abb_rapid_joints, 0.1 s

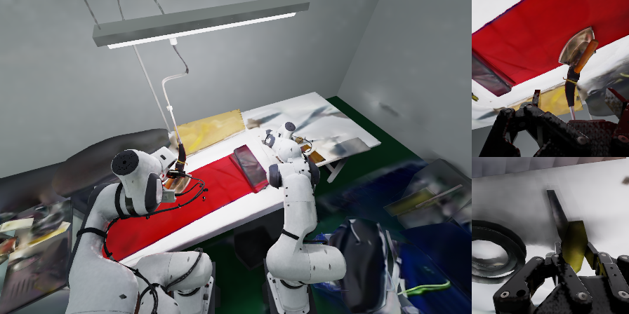R joints -4 69 -5 -60 26 151 -42, 854 -312 14, 41 11 -91, -25 97 0, 37. L joints -1 -62 10 -160 7 125 3, 348 273 414, 45 1 -89, 3 100 3, 88. Camera -108 -2 1089, 63 -1 -78, -5 -100 -3
T_ROB_R: MoveAbsJ [-4.2,69.3,-5.3,-59.8,26.3,150.6,-41.9], vmax, fine, tool0;
T_ROB_R: g_MoveTo 37.1;
T_ROB_L: MoveAbsJ [-0.9,-62.4,9.6,-160.3,7.2,125.4,3.1], vmax, fine, tool0;
T_ROB_L: g_MoveTo 87.8;

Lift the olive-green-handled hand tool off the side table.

T_ROB_R: MoveAbsJ [-3.7,64.8,-5.8,-63.1,26.2,149.5,-41.6], vmax, fine, tool0;
T_ROB_R: g_MoveTo 0.0;
T_ROB_L: MoveAbsJ [-2.3,-59.9,11.5,-158.7,7.1,125.2,7.4], vmax, fine, tool0;
